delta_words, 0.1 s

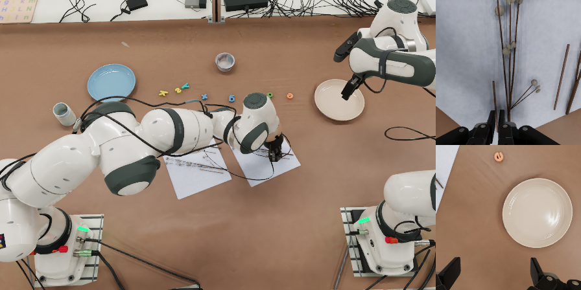R 447 930 662, 0 100 0, 69 0 72, 88. L 221 1132 517, 33 94 -6, 16 0 99, 9. Camera 1154, -1 90 44, 100 1 0

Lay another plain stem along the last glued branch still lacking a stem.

R right 0 open 1 L right 5 tipaway 0 close 1
